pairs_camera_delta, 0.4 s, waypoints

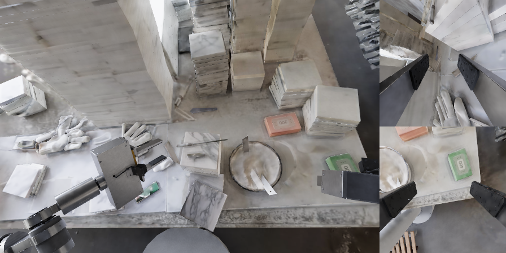R 354 132 500, 18 18 97, 97 10 -20, 94. L -90 71 646, 72 -38 58, 16 90 40, 49. Camera 696, -15 -43 -89

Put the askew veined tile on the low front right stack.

L: position x=-1 y=+106 z=-39 rotation rx=+18.9 ry=-1.8 rz=+4.3 grip=+10
